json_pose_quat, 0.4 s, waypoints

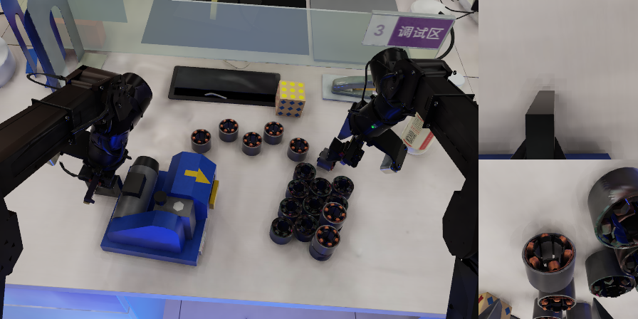R 491 -235 73, 19 32 -93, -86 51 0, 60. L 421 213 60, 6 32 -95, 98 -18 0, 14. Camera 3 -2 715, 58 -5 -82, -3 -100 4
{"right": {"position": [0.491, -0.235, 0.073], "rotation": [0.163, -0.488, 0.853, 0.093], "gripper": 0.060}, "left": {"position": [0.421, 0.213, 0.060], "rotation": [0.103, -0.759, -0.630, -0.126], "gripper": 0.014}}

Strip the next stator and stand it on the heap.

{"right": {"position": [0.501, -0.220, 0.037], "rotation": [0.163, -0.479, 0.858, 0.091], "gripper": 0.061}, "left": {"position": [0.416, 0.200, 0.056], "rotation": [0.091, -0.768, -0.625, -0.101], "gripper": 0.000}}
